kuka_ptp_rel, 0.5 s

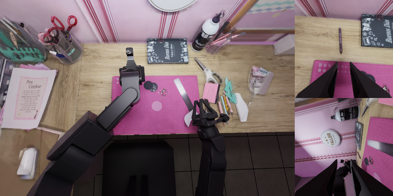R joints 6 11 -13 -102 -112 -11 22, 443 -278 130, 97 24 3, -1 17 -99, 34. L joints 48 5 -52 56 32 48 -58, 608 0 71, 57 3 -82, 7 -100 1, 31. Camera 368 -53 613, 19 -2 -98, -1 -100 2

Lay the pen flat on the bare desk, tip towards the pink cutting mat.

R: GRIP(34.3)
L: PTP_REL {A1 0.10, A2 0.01, A3 -0.08, A4 -0.09, A5 0.15, A6 0.02, A7 0.09}
L: GRIP(32.0)
